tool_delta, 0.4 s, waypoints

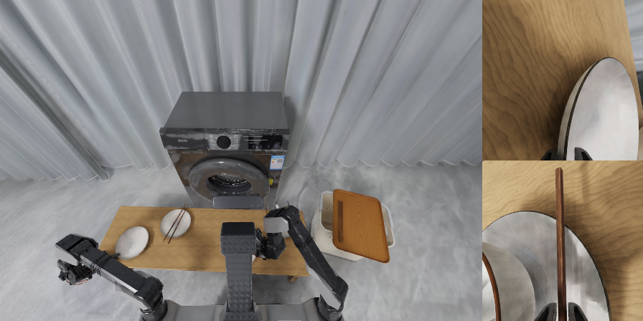R 20 1057 291, -35 90 25, 90 40 -17, 4. L -690 1064 274, 37 70 61, 38 -71 59, 8. Camera 1393, -2 75 66, 100 3 0

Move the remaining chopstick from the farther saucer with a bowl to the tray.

R501502500500500500496 L499499503500499501509
